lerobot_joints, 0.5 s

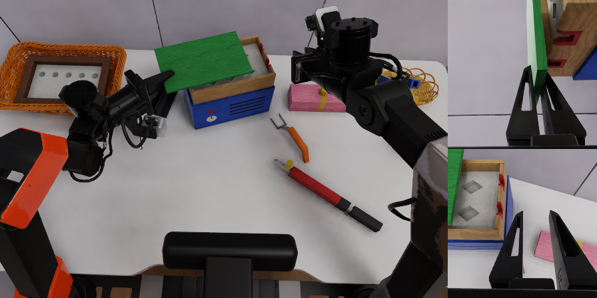R joints 23 110 -96 16 -3 2, 482 -143 212, 81 27 -52, 32 -95 0, 23. L joints -14 112 -43 -72 -35 89, 441 129 172, 68 -73 -1, -1 0 -100, 6. Camera 18 8 744, 41 0 -91, 4 -100 2
{"right_j1.pos": 22.6, "right_j2.pos": 110.0, "right_j3.pos": -95.8, "right_j4.pos": 15.7, "right_j5.pos": -3.5, "right_j6.pos": 2.2, "right_grip.pos": 25, "left_j1.pos": -14.4, "left_j2.pos": 111.7, "left_j3.pos": -42.9, "left_j4.pos": -71.9, "left_j5.pos": -34.6, "left_j6.pos": 89.3, "left_grip.pos": 6}

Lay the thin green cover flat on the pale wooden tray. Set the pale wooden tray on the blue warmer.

{"right_j1.pos": 22.5, "right_j2.pos": 110.0, "right_j3.pos": -95.7, "right_j4.pos": 15.7, "right_j5.pos": -3.4, "right_j6.pos": 2.2, "right_grip.pos": 25, "left_j1.pos": -15.8, "left_j2.pos": 112.9, "left_j3.pos": -44.0, "left_j4.pos": -72.1, "left_j5.pos": -33.4, "left_j6.pos": 89.4, "left_grip.pos": 0}
